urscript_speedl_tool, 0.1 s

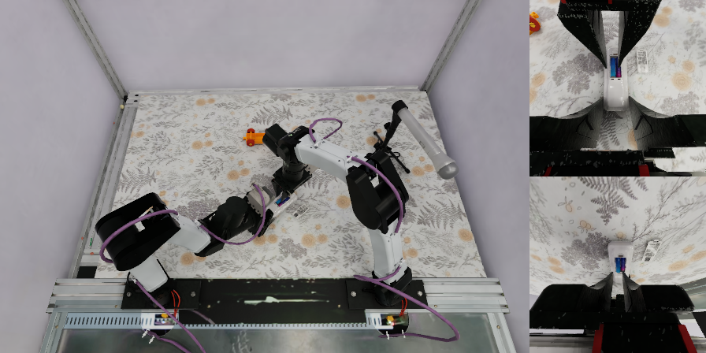R 28 905 462, -1 100 3, 66 3 -75, 17. L -20 935 414, 68 44 59, 65 -1 -76, 46. Camera 954, -2 86 50, 100 3 0

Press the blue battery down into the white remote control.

speedl(in_tool([0.010, 0.000, 0.000, -0.02, 0.04, 0.05]), a=5) # right
rq_move(206) # right
speedl(in_tool([0.000, -0.007, -0.001, 0.00, 0.00, 0.00]), a=5) # left
rq_move(252) # left
